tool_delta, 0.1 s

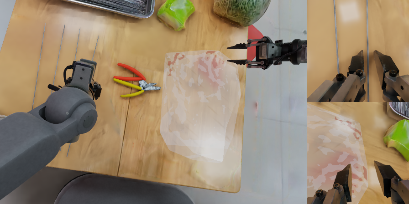R 432 744 371, -65 73 21, -16 -40 90, 36. L 12 838 286, 10 84 53, 98 0 -18, 16. Camera 848, 24 94 26, 97 -25 0

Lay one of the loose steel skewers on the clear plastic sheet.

R500500500500500500499 L496500503500500500484
